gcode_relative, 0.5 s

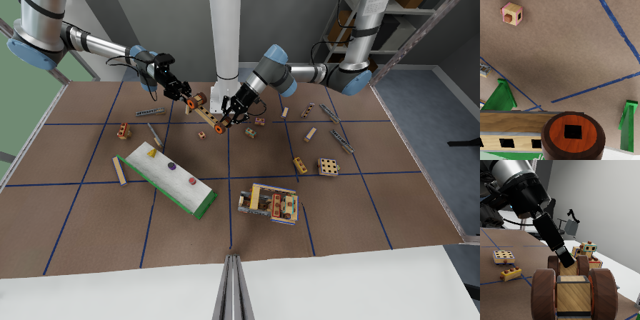R 311 -178 300, 65 71 -27, 76 -60 24, 31. L 439 -14 295, 39 -63 -68, 64 71 -29, 31. Camera 857 1 809, -41 7 -91, 6 100 5

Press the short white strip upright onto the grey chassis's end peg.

T1 G91 G1 X2.7 Y3.0 Z-1.6 A0.0 B0.0 C0.0 S0.0
T2 G91 G1 X0.0 Y0.0 Z0.0 A0.0 B0.0 C0.0 S0.5
